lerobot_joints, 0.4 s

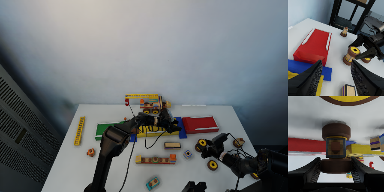R joints -21 93 -9 -54 -53 9, 285 -245 67, 76 42 -50, -48 88 0, 51. L joints -27 126 -84 87 -58 -74, 368 -104 131, 2 -94 -33, -95 -12 28, 52. Camera -112 80 872, 70 2 -72, 1 -100 -1
{"right_j1.pos": -20.8, "right_j2.pos": 93.1, "right_j3.pos": -9.4, "right_j4.pos": -54.0, "right_j5.pos": -52.9, "right_j6.pos": 9.4, "right_grip.pos": 51, "left_j1.pos": -27.0, "left_j2.pos": 125.9, "left_j3.pos": -83.6, "left_j4.pos": 87.1, "left_j5.pos": -57.8, "left_j6.pos": -73.8, "left_grip.pos": 53}

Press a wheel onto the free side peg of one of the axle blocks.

{"right_j1.pos": -20.6, "right_j2.pos": 93.1, "right_j3.pos": -10.0, "right_j4.pos": -54.7, "right_j5.pos": -52.6, "right_j6.pos": 10.0, "right_grip.pos": 9, "left_j1.pos": -27.0, "left_j2.pos": 125.9, "left_j3.pos": -83.6, "left_j4.pos": 87.1, "left_j5.pos": -57.8, "left_j6.pos": -73.8, "left_grip.pos": 54}
